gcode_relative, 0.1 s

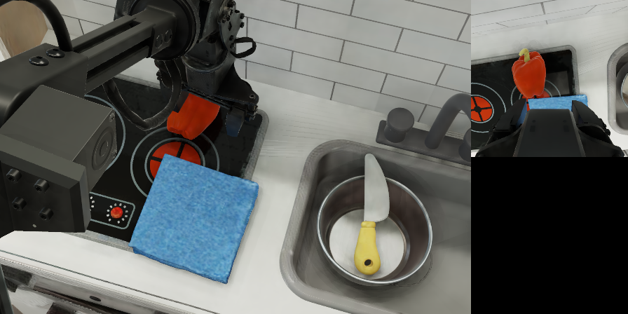R 320 -18 86, 3 1 -100, -14 -99 -1, 55. Camera 6 -145 648, 43 14 -89, 30 -95 0

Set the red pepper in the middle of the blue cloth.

G91 G1 X6.1 Y7.2 Z-5.0 A0.2 B-0.4 C0.0 S56.0
